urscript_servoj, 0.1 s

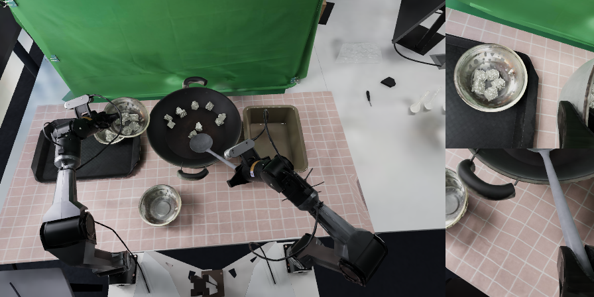R joints 40 67 -69 -1 65 11, 227 -110 254, 39 32 -86, 52 -85 -8, 15. L joints 9 92 -86 -16 47 1, 450 324 253, 68 -8 -73, 14 -96 24, 7. Camera -94 -42 1026, 46 -2 -89, -6 -100 -1
servoj([0.6980, 1.1780, -1.2092, -0.0123, 1.1302, 0.1859]) # right
rq_move(217) # right
servoj([0.1521, 1.5993, -1.4976, -0.2738, 0.8218, 0.0210]) # left
rq_move(238) # left

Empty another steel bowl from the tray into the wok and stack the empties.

rq_move(255) # right
servoj([-0.0699, 1.6946, -1.6981, -0.0878, 0.8274, 0.1049]) # left
rq_move(255) # left
